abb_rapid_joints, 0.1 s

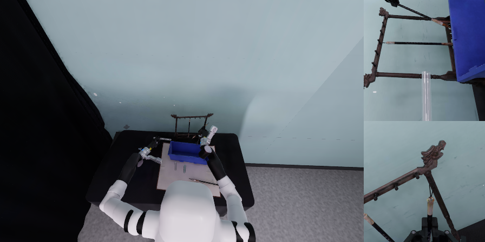R joints 44 10 -38 -77 60 7 -43, 702 -94 293, 99 0 -17, -7 -90 -42, 6. L joints -27 48 33 -73 37 -20 6, 617 262 208, 86 -50 -7, -8 0 -100, 15. Camera -97 33 1262, 66 4 -75, 9 -100 2
T_ROB_R: MoveAbsJ [43.9,10.0,-37.5,-77.3,59.6,7.2,-43.3], vmax, fine, tool0;
T_ROB_R: g_MoveTo 5.9;
T_ROB_L: MoveAbsJ [-26.7,47.6,32.9,-73.1,37.5,-20.3,5.6], vmax, fine, tool0;
T_ROB_L: g_MoveTo 14.8;

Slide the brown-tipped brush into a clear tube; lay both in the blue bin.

T_ROB_R: MoveAbsJ [35.3,10.1,-31.7,-84.7,66.7,0.3,-38.8], vmax, fine, tool0;
T_ROB_R: g_MoveTo 0.0;
T_ROB_L: g_MoveTo 0.0;
